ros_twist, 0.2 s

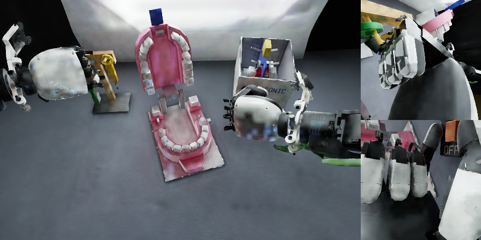R 526 -121 47, 50 -9 -86, -19 -98 0, 23, tips 39 96 69, 40 49 75, 25 72 4, 39 72 -9, 54 69 -26. L 588 288 120, 41 -7 -91, 9 -99 12, 21, tips 32 -92 68, 31 -47 68, 17 -69 6, 32 -69 -7, 46 -70 -20. Camera 180 42 485, 59 3 -81, -1 -100 -5

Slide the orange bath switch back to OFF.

right_twist: {linear: {x: 0.000, y: 0.000, z: 0.000}, angular: {x: 0.00, y: 0.00, z: 0.00}}
right_gripper: {position: 0.030}
right_thumb: {thumb_x: 0.000, thumb_y: 0.000, thumb_z: 0.000}
right_index: {index_x: 0.000, index_y: 0.000, index_z: 0.000}
right_middle: {middle_x: 0.000, middle_y: 0.000, middle_z: 0.000}
right_ring: {ring_x: 0.000, ring_y: 0.000, ring_z: 0.000}
right_little: {little_x: 0.000, little_y: 0.000, little_z: 0.000}
left_twist: {linear: {x: 0.000, y: 0.000, z: 0.000}, angular: {x: 0.00, y: 0.00, z: 0.00}}
left_gripper: {position: 0.025}
left_thumb: {thumb_x: 0.000, thumb_y: 0.000, thumb_z: 0.000}
left_index: {index_x: 0.000, index_y: 0.000, index_z: 0.000}
left_middle: {middle_x: 0.000, middle_y: 0.000, middle_z: 0.000}
left_ring: {ring_x: 0.000, ring_y: 0.000, ring_z: 0.000}
left_little: {little_x: 0.000, little_y: 0.000, little_z: 0.000}
